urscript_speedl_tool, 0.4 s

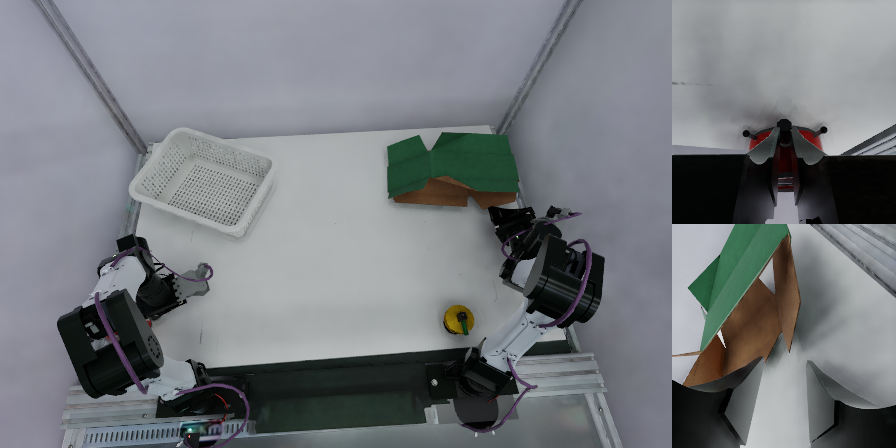R 444 902 523, 9 26 96, 61 74 -26, 45. L -443 938 256, 0 100 -6, 43 -5 -90, 13. Camera 959, 0 88 48, 100 0 0

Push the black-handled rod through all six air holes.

speedl(in_tool([0.000, 0.000, 0.000, 0.00, 0.00, 0.00]), a=5) # right
rq_move(129) # right
speedl(in_tool([-0.003, -0.026, -0.003, 0.00, 0.01, -0.33]), a=5) # left
rq_move(255) # left
